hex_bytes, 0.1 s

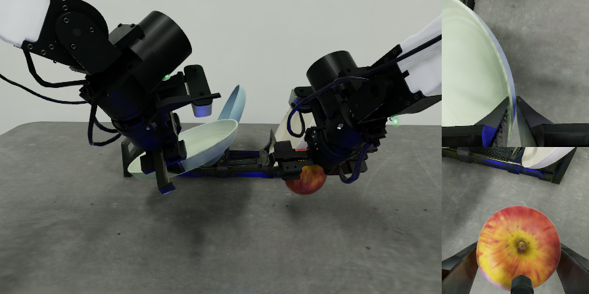R 141 259 566, -16 72 68, 97 0 23, 67. L -62 215 495, 29 78 56, 23 51 -83, 6. Camera 345, 0 35 94, 100 0 0

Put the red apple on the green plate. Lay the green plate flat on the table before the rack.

8008008008008008005D47FB85A83982C795876FFF
